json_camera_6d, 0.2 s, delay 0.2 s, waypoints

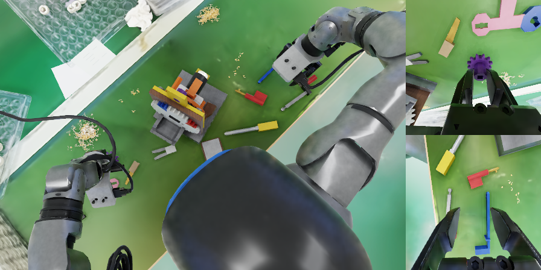R 190 -140 725, -30 38 88, -67 -74 9, 47. L -222 57 730, -4 -7 100, -99 14 -3, 18. Camera 765, 0 -19 -98
{"right": {"position": [0.190, -0.140, 0.725], "rotation": [-0.680, 0.559, -0.474, -0.670, -0.737, 0.091], "gripper": 0.047}, "left": {"position": [-0.222, 0.057, 0.730], "rotation": [0.142, 0.987, 0.078, -0.989, 0.144, -0.025], "gripper": 0.018}}

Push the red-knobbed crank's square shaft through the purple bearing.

{"right": {"position": [0.247, -0.135, 0.735], "rotation": [-0.742, 0.520, -0.424, -0.618, -0.775, 0.131], "gripper": 0.048}, "left": {"position": [-0.223, 0.057, 0.730], "rotation": [0.142, 0.987, 0.079, -0.989, 0.144, -0.027], "gripper": 0.000}}
